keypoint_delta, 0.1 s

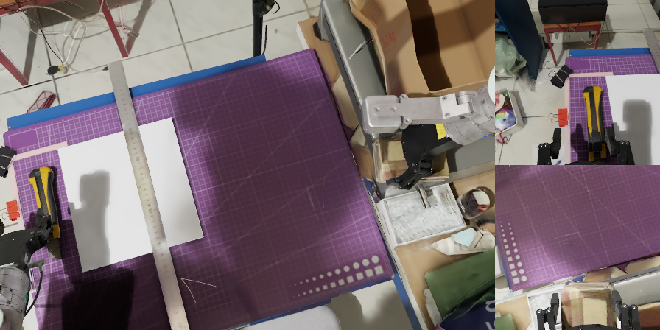R 221 802 268, -41 91 -2, -6 0 100, 69. L -362 871 180, -21 64 74, 96 1 27, 58. Camera 961, 0 95 30, 100 0 0

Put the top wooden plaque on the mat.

R500500500499500516501500484 L500500500504500501496499499
